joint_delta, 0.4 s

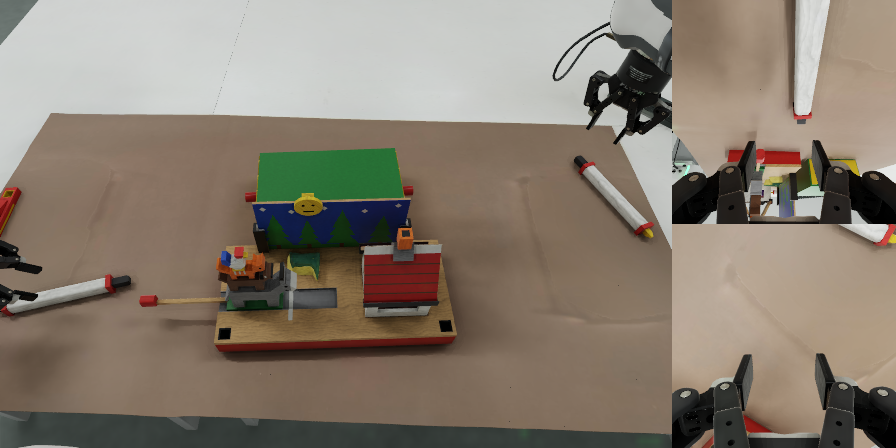R joints -1 13 -9 -88 3 100 36, 626 -495 263, 0 0 -100, -71 -70 1, 51. L joints 6 -18 33 -146 -28 111 -48, 339 555 122, 18 -60 -78, 97 25 3, 53. Camera -2 -10 827, 57 2 -82, 4 -100 0

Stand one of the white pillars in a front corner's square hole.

R500500500500500500500501 L511653564594441439612499
